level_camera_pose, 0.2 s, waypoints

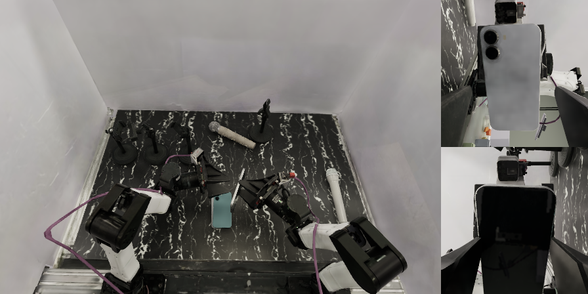R 91 768 367, -71 1 71, 0 100 -2, 71. L 31 766 377, 98 -1 21, 0 -100 -1, 90. Camera 943, 2 82 57, 100 -2 0
R523692342429501571500600498071 L508691344598499521500400499090

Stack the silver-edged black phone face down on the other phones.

R523692342430502571501600498030 L513692337599500517500400501090
